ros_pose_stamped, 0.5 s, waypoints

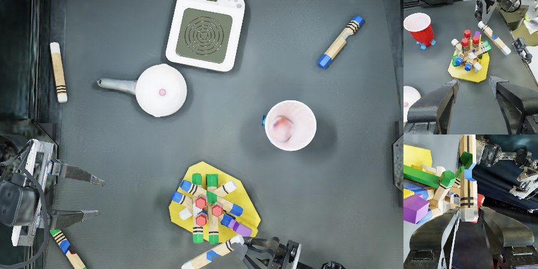R -148 -35 139, 32 92 -22, -18 29 94, 22. L -53 200 258, -16 -83 -53, -98 19 0, 37. Camera 7 -5 863, 7 6 -100, 0 -100 -6
right_pose: {position: {x: -0.1480, y: -0.0347, z: 0.1392}, orientation: {x: 0.023, y: 0.780, z: 0.597, w: 0.184}}
right_gripper: {position: 0.0217}
left_pose: {position: {x: -0.0530, y: 0.1999, z: 0.2582}, orientation: {x: 0.556, y: -0.673, z: 0.308, w: 0.377}}
left_gripper: {position: 0.0367}

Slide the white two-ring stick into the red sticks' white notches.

right_pose: {position: {x: -0.1384, y: -0.0361, z: 0.1331}, orientation: {x: 0.022, y: 0.780, z: 0.598, w: 0.181}}
right_gripper: {position: 0.0000}
left_pose: {position: {x: -0.0531, y: 0.1999, z: 0.2582}, orientation: {x: 0.556, y: -0.673, z: 0.308, w: 0.377}}
left_gripper: {position: 0.0376}
